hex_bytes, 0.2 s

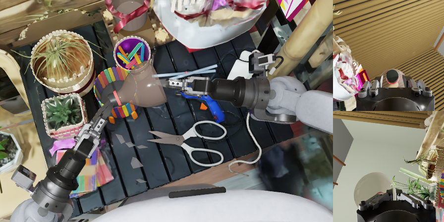R -21 892 285, -99 -12 8, -10 97 21, 6. L -119 855 222, 55 -27 79, 17 -89 -42, 46. Camera 1160, 0 97 24, 100 0 0

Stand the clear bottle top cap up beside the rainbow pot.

800800800800800800FFF7FD7FE8368008008007E5
